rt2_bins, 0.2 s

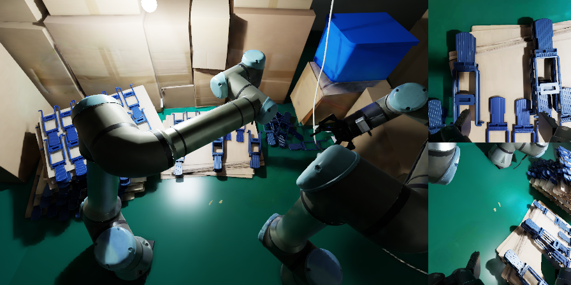R 400 -330 306, -20 72 -67, 67 60 44, 70. L 543 -63 231, 0 0 -100, 0 100 0, 75. Camera -108 13 992, 57 4 -82, 9 -100 2

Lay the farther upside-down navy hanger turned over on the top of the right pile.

1 128 128 128 128 128 128 52 128 128 128 128 128 128 37
